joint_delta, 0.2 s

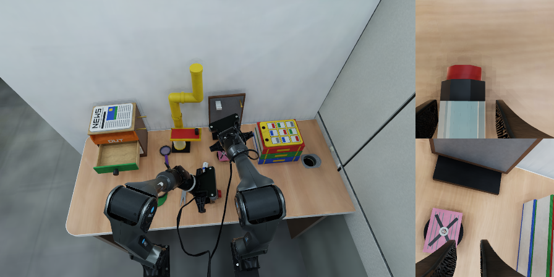R joints 5 90 -59 -19 38 7, 379 -146 129, 48 -13 -86, 18 -95 25, 23. L joints -26 95 -35 -53 33 110, 211 -50 23, 1 -50 -87, -100 0 -1, 53. Camera -118 -34 916, 55 -2 -83, -7 -100 -2

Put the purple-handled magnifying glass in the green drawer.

R500500500500500500501 L514460487563545440501
